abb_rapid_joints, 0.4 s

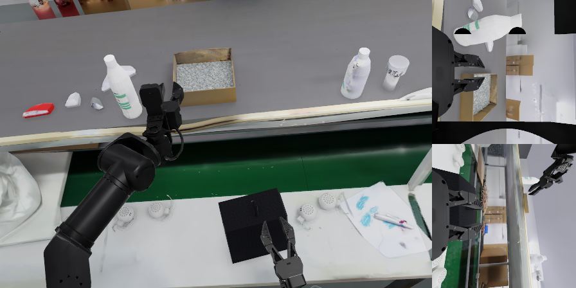R joints -1 -48 53 -134 -16 -4 -52, 418 -79 242, 97 21 13, 22 -98 -1, 47. L joints 33 144 52 -83 140 17 39, 711 206 597, 95 4 -30, 4 -100 0, 28. Camera 2 22 1335, 56 6 -83, -3 -100 -9
T_ROB_R: MoveAbsJ [-1.3,-47.5,53.1,-134.4,-16.1,-4.4,-52.4], vmax, fine, tool0;
T_ROB_R: g_MoveTo 46.9;
T_ROB_L: MoveAbsJ [32.6,144.4,51.9,-83.1,139.5,17.3,38.8], vmax, fine, tool0;
T_ROB_L: g_MoveTo 28.2;

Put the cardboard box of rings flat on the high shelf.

T_ROB_R: g_MoveTo 47.7;
T_ROB_L: MoveAbsJ [28.9,139.7,52.8,-92.3,138.8,15.7,42.5], vmax, fine, tool0;
T_ROB_L: g_MoveTo 28.5;
